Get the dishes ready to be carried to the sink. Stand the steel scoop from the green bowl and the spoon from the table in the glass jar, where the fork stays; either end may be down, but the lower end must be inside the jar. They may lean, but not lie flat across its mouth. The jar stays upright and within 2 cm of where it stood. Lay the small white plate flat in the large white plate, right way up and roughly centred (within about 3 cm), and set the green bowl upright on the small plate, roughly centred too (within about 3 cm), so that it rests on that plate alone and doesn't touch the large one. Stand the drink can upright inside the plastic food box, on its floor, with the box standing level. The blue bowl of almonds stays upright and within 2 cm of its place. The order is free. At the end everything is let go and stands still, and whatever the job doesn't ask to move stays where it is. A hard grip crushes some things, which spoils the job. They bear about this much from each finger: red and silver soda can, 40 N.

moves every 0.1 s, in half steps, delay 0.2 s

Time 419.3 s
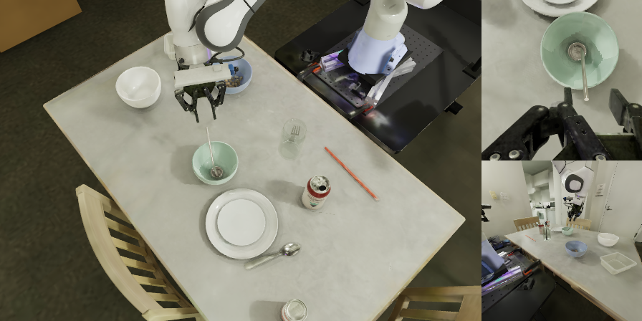C562 R473710393512591460403503478042e564592452

R487564486495502507500
R485552487495502507500
R485540489493502507500
R485534489493502507500
R484524491495500505500
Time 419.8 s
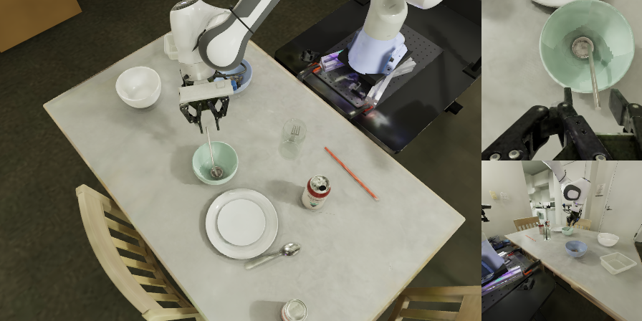C562 R474721392512591461402504478042e561595449

R484520493495500505500
R483514495495500505500
R482512493495500507500
R482512493495500507460
R482512493495500507460
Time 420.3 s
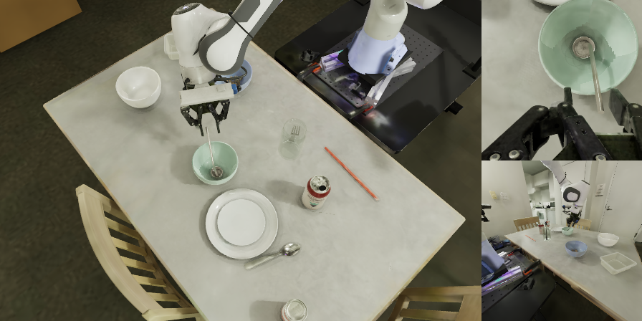C562 R474722392512591461402504479042e560596449

R487512495495500505462
R489508496496500503472
R493504497498500502483
R493500497500500500493
R498478498502500500495
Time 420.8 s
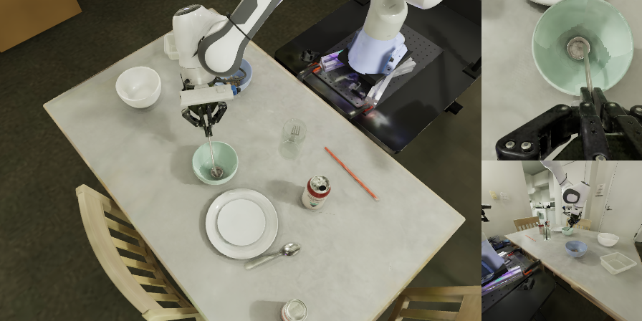C562 R473724391510591459402501479007e560597448

R500458498502502500495
R504420501510504500495
R512386508518508500495
R528346517531512500495
R543316522541516500495
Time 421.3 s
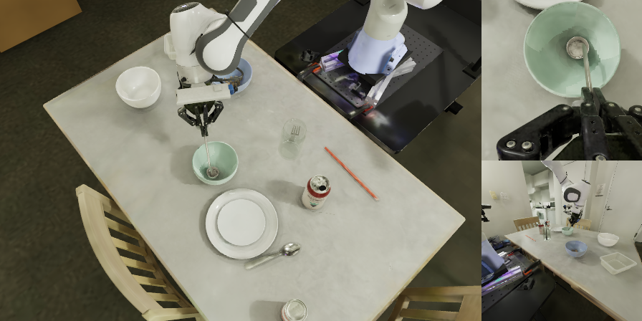C562 R470720390507591459402498479006e561596449

R567306537549520500495
R582310553554524503495
R607344574556526503495
R627378591556526503495
R654416597554526503495
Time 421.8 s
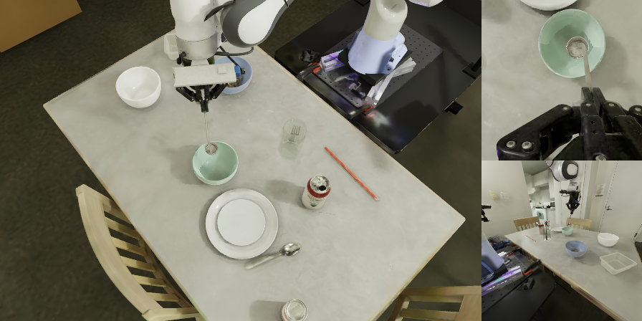C562 R476685392500599486401499488006e577584454

R675440599552526504495
R694458571544522505495
R704466542538518505495
R695476507526512505495
R681484486515508505495
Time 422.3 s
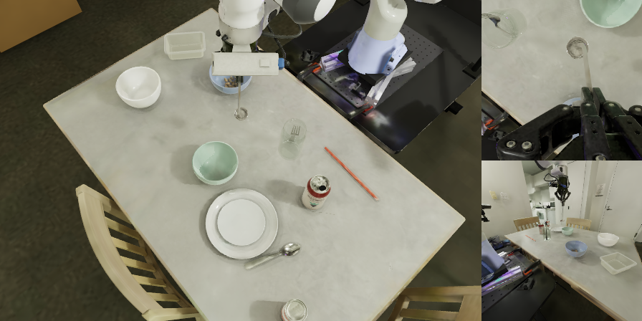C562 R503673401499599515400499500006e592576465

R648492484509506506495
R621498492507506505495
R583510506507506505495
R556518515507506505495
R531528522505506503495
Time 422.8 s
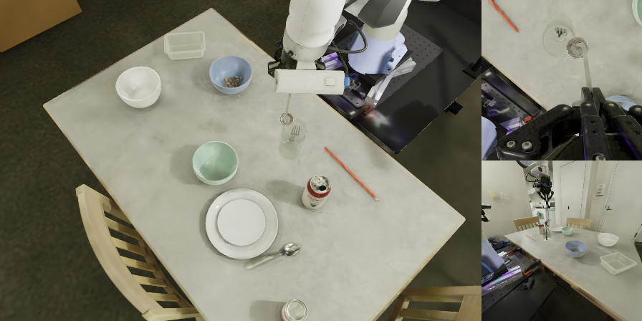C562 R530673392499598519400498501006e600574471

R517536525503504504495
R509526523501504506495
R506516519501504506495
R502506518501504506495
R499500516501504506495
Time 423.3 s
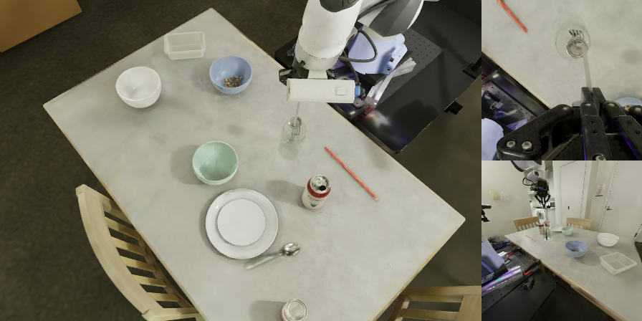C562 R534678393499598521400499502006e601574472

R499498516503504505495
R499498516503504505495
R501498516503502505495
R502496512
R504496509
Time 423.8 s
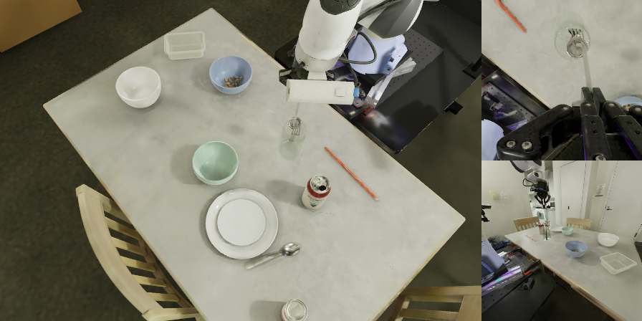C562 R534679394498598522400497503006e601573472

R503494505
R500496502
hold
hold
hold
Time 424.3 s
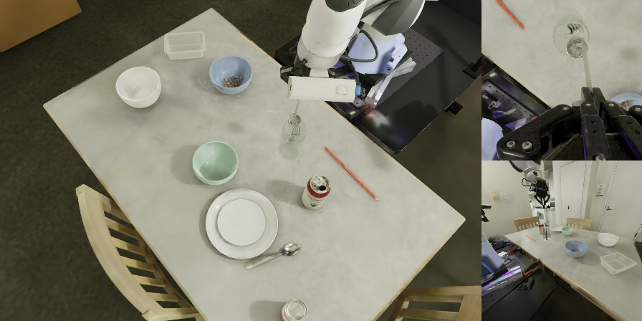C562 R534678395497598522400496503006e602573473

hold
R503512495
R506520491504500499495
R504532491
R502542489506502499495
R496548491
R494552491
R494552491
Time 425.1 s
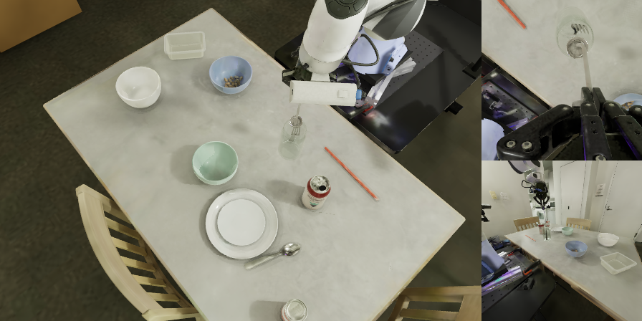C562 R536682395498597524400497504006e601574472

R493550493
R491550494
R488552492
R484558493
R482566493
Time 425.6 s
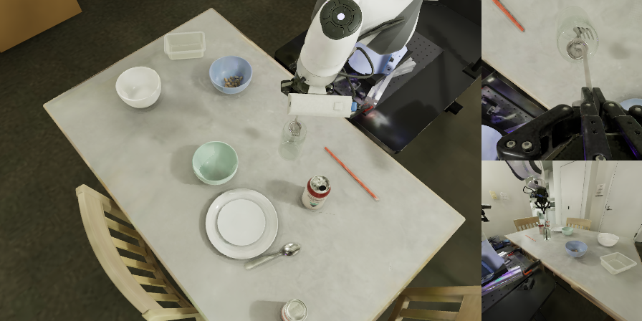C562 R536689395498597525400497504006e599574468

R482574493
R483580495
R487580497
R489580498
R490566500
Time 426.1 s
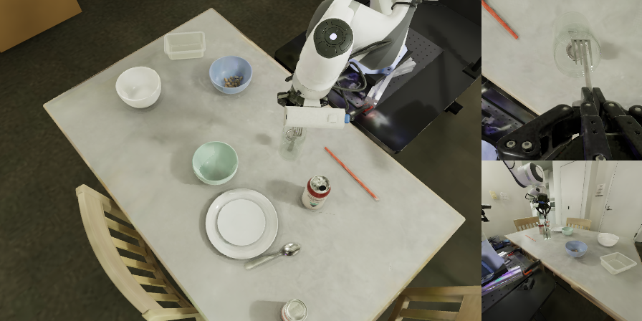C562 R535702394498597524400497503006e596576462

R490554500
R490534500
R488520500
R490510500498502500515
R490506500498502500515
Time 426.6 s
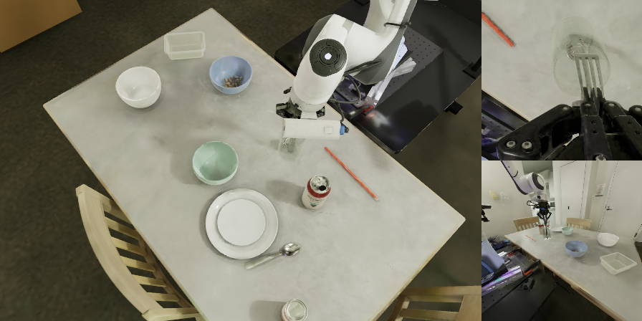C562 R535710394498597525400497503006e594577457

R490506500500502500513
R490506502
R492506502
R494506499
R497504496
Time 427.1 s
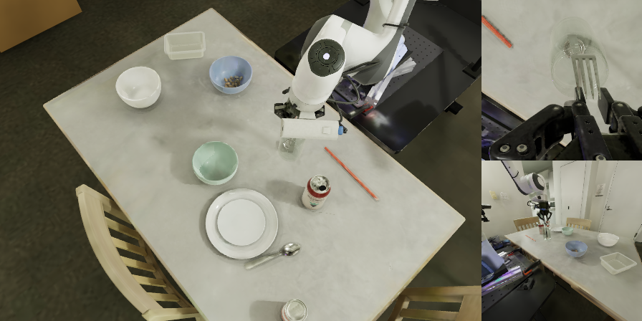C562 R534711395498597525400496504020e594577457

R501502494
R501500494
R499498494
R497498496
hold
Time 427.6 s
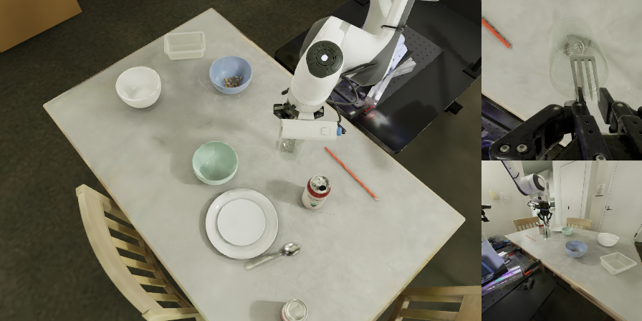C562 R534712394498597525400497504020e593578456

hold
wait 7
R502482500
R502464498
R503446493
R504432491
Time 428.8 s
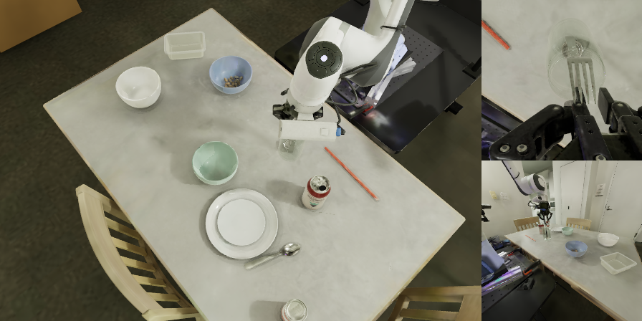C562 R533711394498597525400496504020e593578456

R513428483496496499540
R518428476493494497540
R534446444489488496540
R546462417485484495540
R563486379478478490540
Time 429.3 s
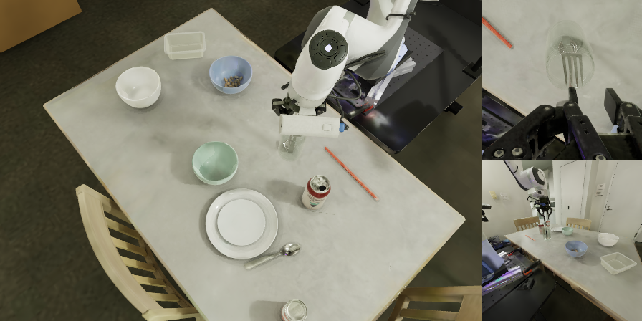C562 R532700390496597523400495503043e595577458

R574506352473474489536
R572520343471472489526
R564530342473474489516
R552534363478478490507
R541534379482482491500
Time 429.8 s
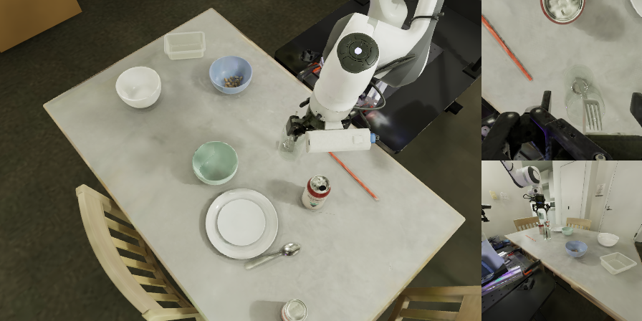C562 R544699366497600509401498489088e596578454

R525538413487488495500
R516542438489492496500
R510546461491494496500
R507548476493496495500
R507534482495498495500
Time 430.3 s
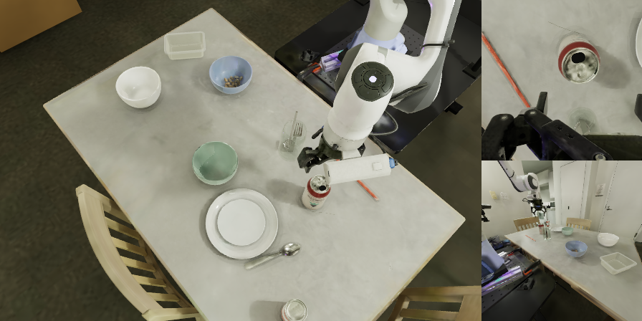C562 R549705352498600503402499482088e594581446

R505520487495498497500
R505508487495498497500
R505502487493498497500
R505500487493498497500
R506502489493498497500
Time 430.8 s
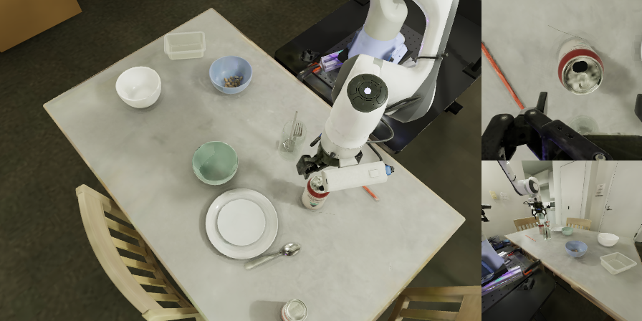C562 R549710352499600503402499481088e593583443

R505502493
R504502497
R502504502
R501504504
R501502504
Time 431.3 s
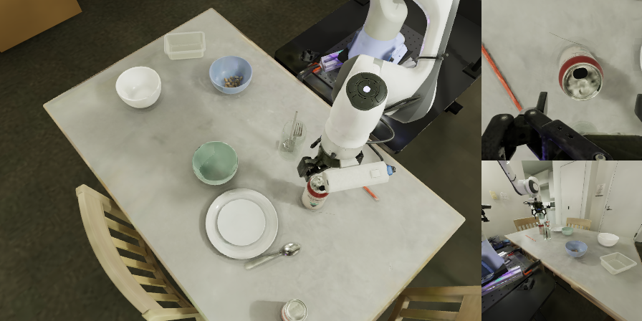C562 R550709349500600500402500481088e593583443

R501502504
hold
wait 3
R500520502
R503540504
R503568504
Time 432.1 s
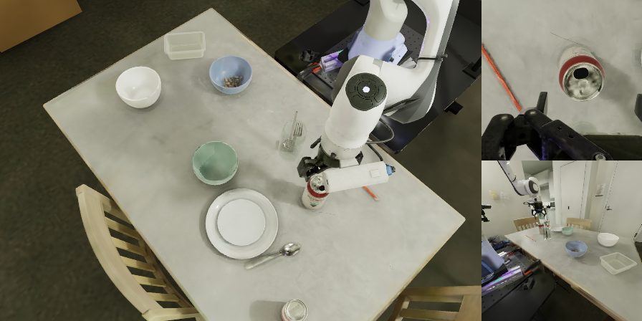C562 R550710350500600500402500481088e593583442

R502588502
R500588500
R499582496
R499564494
R499548494
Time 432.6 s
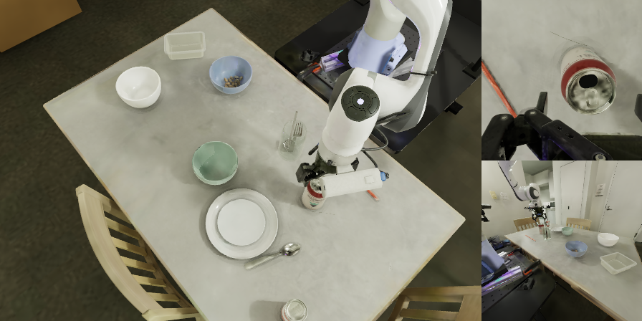C562 R551722351500600500402500481088e592586438

R498534492
R498526492
R498516492
R498510492
R498506492
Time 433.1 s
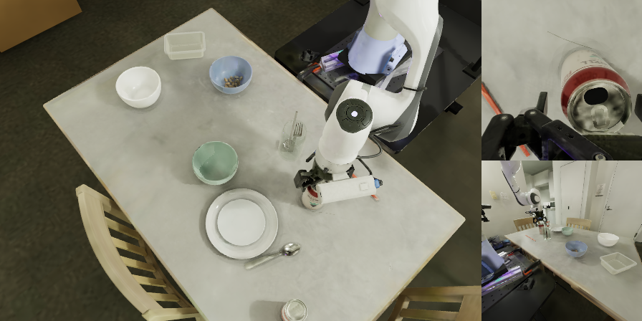C562 R551730351500600500402500481088e590590433

R498502492
R498502492
R498502492
R499502496502500500460
R500502498502500500460
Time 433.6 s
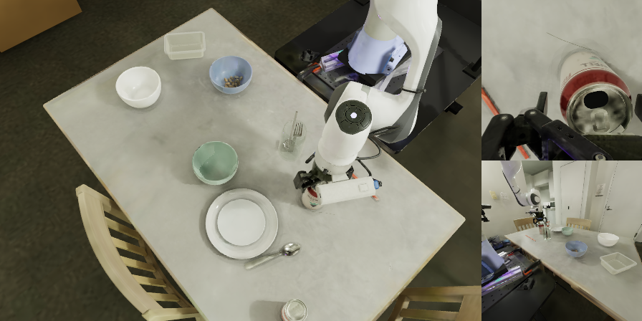C562 R550731351500600499402500481088e590590432

R500502500502500500460
R500500502502500500460
R501500504502500500460
R501498506502500500460
R499476506502500500460
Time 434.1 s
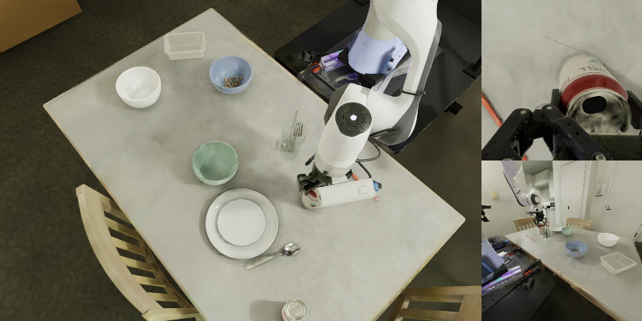C562 R550731350500600499402499481066e589591432

R499454506
R479418518
R459386531
R422374557
R392376579
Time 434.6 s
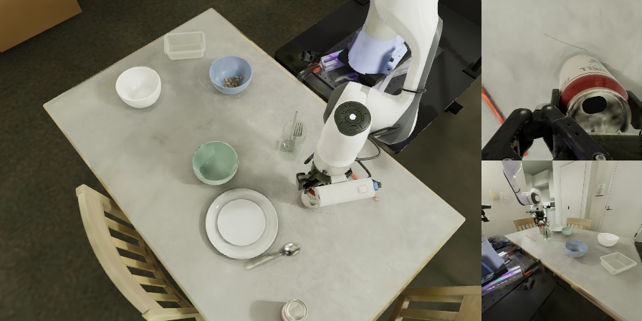C562 R549728350500600501402500481066e589590433

R367398598
R357422609
R353446611
R356460607500496498490
R357470602500488498490
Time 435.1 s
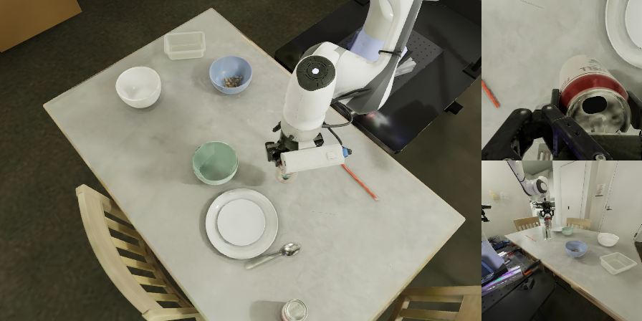C562 R526710364499600501402499481066e588584445

R357474598498480498490
R357480602498474498490
R356486607500470498490
R362490616500466498490
R367492621500462498490
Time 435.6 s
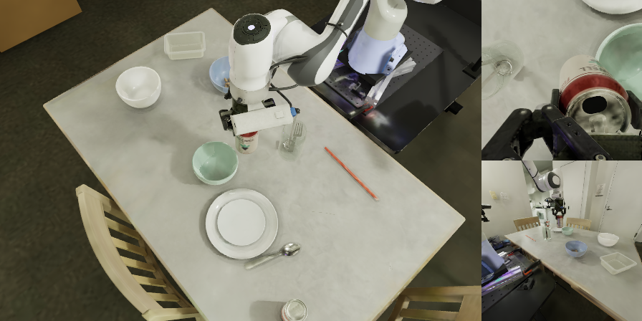C562 R495705387499600500405500470066e581584450

R375494629500460498490
R383496636500458498490
R392496644500456500490
R402498650500456500490
R414498658500456498490
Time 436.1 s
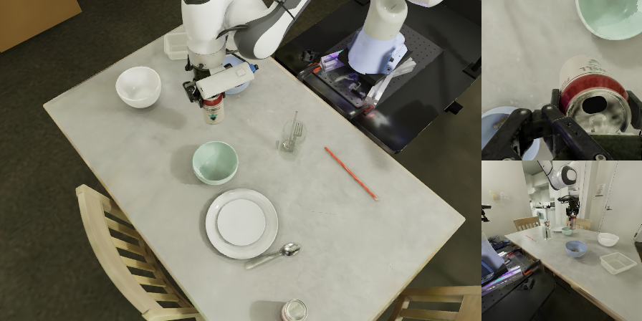C562 R472704412500600500416500446066e572586454

R423500663500456498490
R434500668500456498490
R443502673500456498490
R454504675498456498490
R458504676498458500490
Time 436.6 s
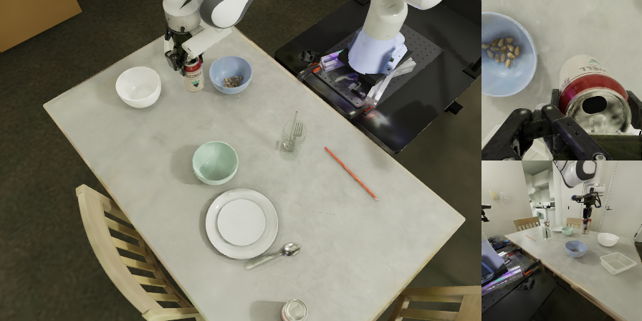C562 R457704444500600501434501425066e565588461

R460506677498460500490
R460506677500462500490
R461508669500466500490
R462510663500470500490
R465512640500476500490
